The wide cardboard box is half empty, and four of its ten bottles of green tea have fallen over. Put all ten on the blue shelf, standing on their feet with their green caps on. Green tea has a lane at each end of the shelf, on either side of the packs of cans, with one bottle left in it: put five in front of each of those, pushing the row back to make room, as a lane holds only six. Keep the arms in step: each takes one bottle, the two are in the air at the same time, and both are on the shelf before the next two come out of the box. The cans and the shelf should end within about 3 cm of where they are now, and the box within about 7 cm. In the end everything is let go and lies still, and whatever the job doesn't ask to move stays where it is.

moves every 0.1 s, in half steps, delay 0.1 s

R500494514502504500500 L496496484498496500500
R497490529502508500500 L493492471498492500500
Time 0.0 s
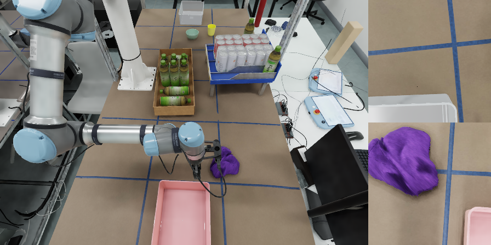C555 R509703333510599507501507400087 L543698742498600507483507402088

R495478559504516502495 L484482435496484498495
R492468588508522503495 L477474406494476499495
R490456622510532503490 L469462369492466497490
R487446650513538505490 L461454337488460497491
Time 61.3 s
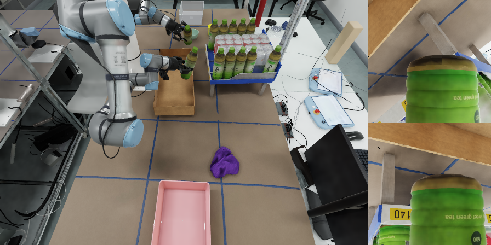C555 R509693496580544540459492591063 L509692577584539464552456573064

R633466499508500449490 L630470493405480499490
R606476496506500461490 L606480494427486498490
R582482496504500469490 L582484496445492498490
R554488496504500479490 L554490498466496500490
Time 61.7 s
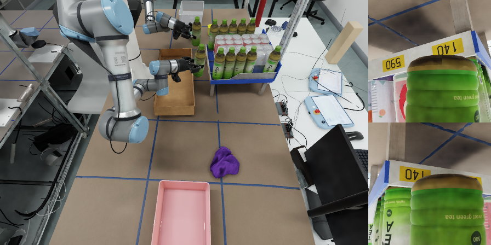C555 R525689497588524542457499590063 L524688576589523460544489589064

R532490498503500488490 L534492498480498500490
R518492500503500494490 L520494500488498499490
R508494501 L510496499494498499490
R504496502 L506498499
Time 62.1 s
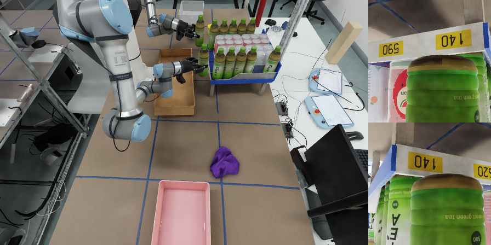C555 R530688496589518542457501590063 L529688576589518458542499591064

R502496502 L504498500
R502496502 L504498500
R500496500
R500496500
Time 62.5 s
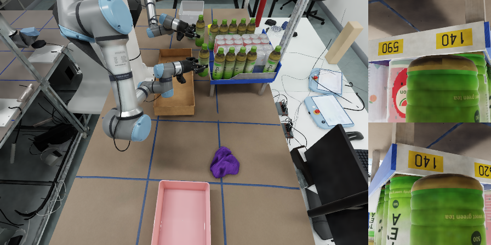C555 R530688496589517542457500590063 L530687576589518459542500591064

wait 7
R520502502 L518504502
R541506503502500498490 L538510502498502496490
R561508503 L559512501
R573508502 L570512500
R579506501 L576508499
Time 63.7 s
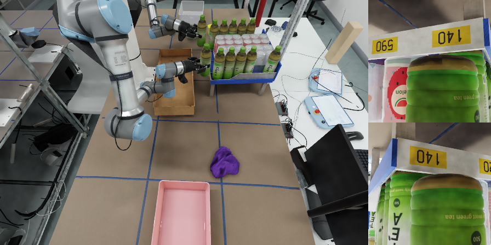C555 R534688496589516542457500590063 L534688576590516458542500591064

R578506499 L576506499
R578504499 L576504499
R580504499 L579504501
R580504499 L579502501
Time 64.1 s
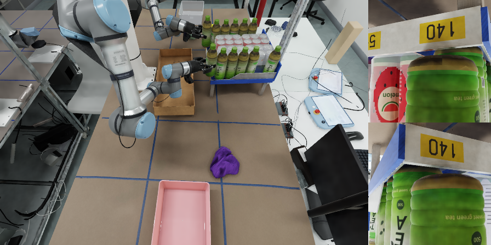C555 R543689497589516542457499590063 L543689576589515458543500590064

R578504499 L579502501
R564516499 L565516502
R550528498 L551528502
R532534498 L532534502
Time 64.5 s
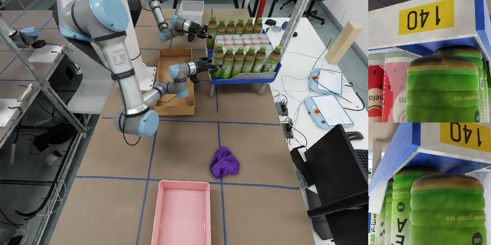C555 R552689497589516542457499590063 L551690576589515458543500590064

R518538498 L516536502
R510528497498502500519 L508528501500500500520
R506520497498502500519 L504518502500500500520
R504512498498502500519 L502510500500498500520
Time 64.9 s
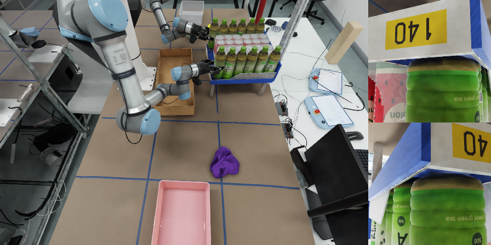C555 R555693496589516542457499590063 L554693576589515458543500590064

R502508500500500500519 L500506500500498500520
R500506500500500500518 L500504498500500500513
R500506500 L498506498
R500506500 L498506498
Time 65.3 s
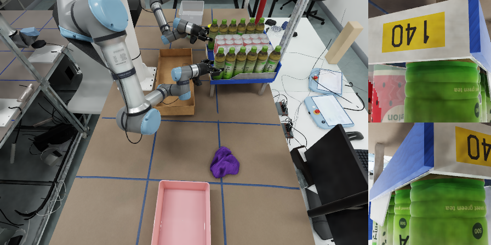C555 R555694496590515542458499591082 L555694576590515458542500591083

R500506500 L498504498
R500506500 L498504498
R498506502 L498504498
R498504502 L498504498
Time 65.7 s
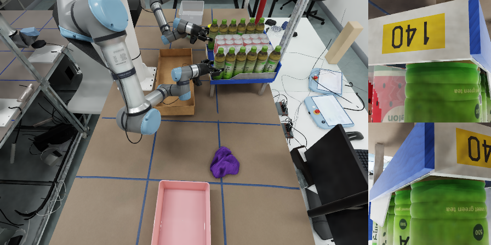C555 R555694496590515542458499591082 L555694576590515458542500591083

L498504498
hold
hold
hold
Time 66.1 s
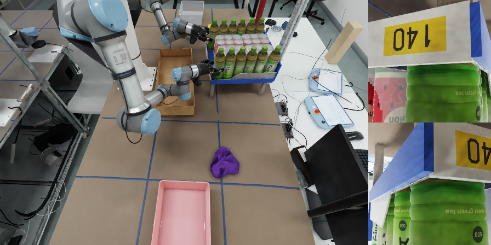C555 R555694496590516542458499591082 L554694576589515458543500590083

R483498492 L483498508
R466496484 L468494516
R436490469 L437488532
R410488454 L411484545
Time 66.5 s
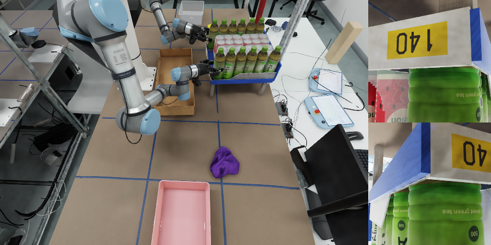C555 R553694496589516542458499591082 L553695576589515458543500590083

R397486450 L399482550
R395484448 L395482551
R410486454 L411484545
R427486462 L428486537
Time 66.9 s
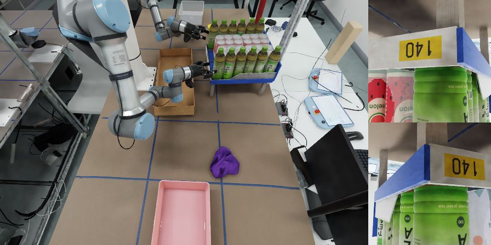C555 R542693491589516542458500591082 L541693582589515458543500590083

R451490474 L451488526
R470492483 L470492516
R483496490 L485494510
R491496493 L493496505
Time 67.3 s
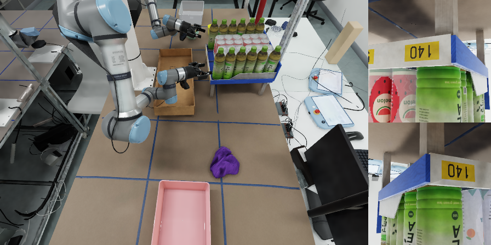C555 R535692487589516542458500591082 L534692585589515458543500590083

R495498495 L498496502
R500498496 L500496502
L500496502
L500496502
L500496502
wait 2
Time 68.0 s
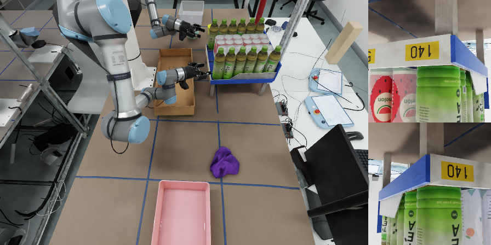C555 R534692487589516542458500591082 L534692585589515458543500590083

hold
hold
hold
hold
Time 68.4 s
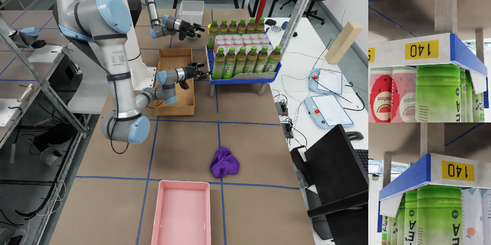C555 R534691487589516542458500591082 L534691585589515458543500591083

hold
hold
hold
hold
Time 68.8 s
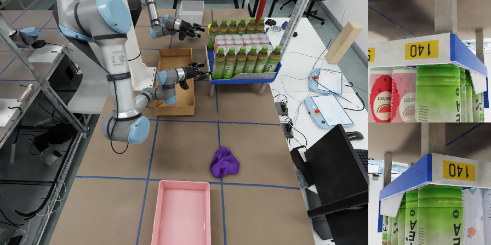C555 R535691487589516542458500591082 L534691585589515458543500591083

hold
hold
hold
hold
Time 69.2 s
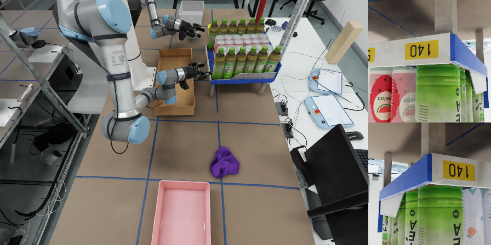C555 R535691487589516542458500591082 L534691585589515458543500591083

done
